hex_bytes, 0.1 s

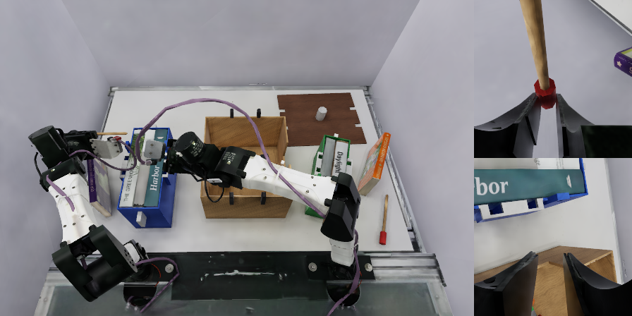R -154 694 427, -66 52 53, 20 -57 80, 26. L -478 704 496, -10 48 87, 6 88 -48, 19. Camera 944, 0 86 51, 100 0 0

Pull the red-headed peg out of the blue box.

7C98377DA7E77EA869A058748037ED7B58247C3FFF
